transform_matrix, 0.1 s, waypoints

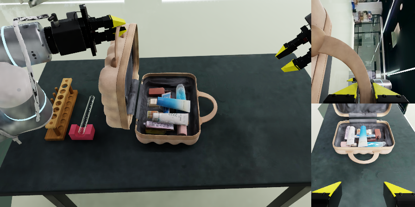R 631 -353 258, 3 64 -76, 100 -6 0, 52. L 649 123 376, 35 -94 -2, -2 -3 100, 14. Camera 99 20 699, 65 2 -76, 0 -100 -3
right matrix: 0.047 0.998 0.035 0.631 0.763 -0.058 0.644 -0.353 0.644 -0.004 -0.765 0.258; gripper: 0.052
left matrix: 0.936 -0.015 0.351 0.649 0.350 -0.031 -0.936 0.123 0.025 0.999 -0.024 0.376; gripper: 0.014

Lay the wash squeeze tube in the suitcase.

right matrix: 0.047 0.998 0.041 0.629 0.760 -0.062 0.647 -0.359 0.648 0.001 -0.761 0.262; gripper: 0.053
left matrix: 0.934 -0.017 0.356 0.650 0.355 -0.045 -0.934 0.123 0.031 0.999 -0.036 0.377; gripper: 0.000
